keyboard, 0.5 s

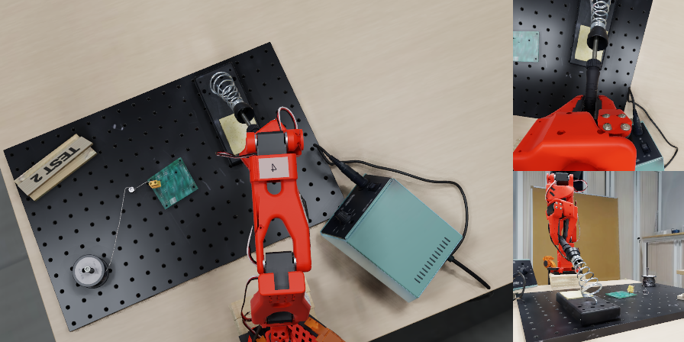R 22 911 249, -1 98 18, 81 -10 58, 13. Camera 1044, 0 97 23, 100 0 0

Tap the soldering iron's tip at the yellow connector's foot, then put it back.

> d1 f2 s2 q1 x13
